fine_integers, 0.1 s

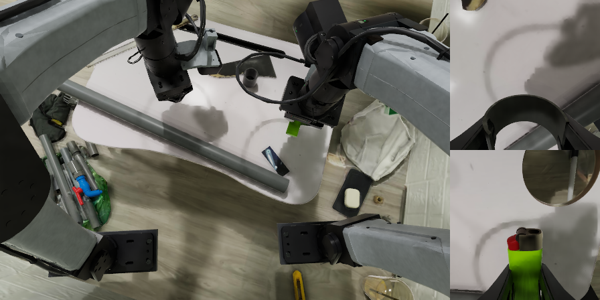R 251 -172 74, 2 1 -100, -37 -93 -2, 23. L 329 81 76, 1 0 -100, -95 -30 -1, 53. Camera 74 -4 569, 22 -3 -97, -4 -100 2
25143,-17232,7394,-30715,5946,-244,2329,32857,8142,7577,-25328,18568,-119,5292

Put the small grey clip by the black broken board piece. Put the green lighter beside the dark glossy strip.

20722,-18543,7684,-30698,6783,172,1824,33792,6532,8530,-23537,20839,173,4836
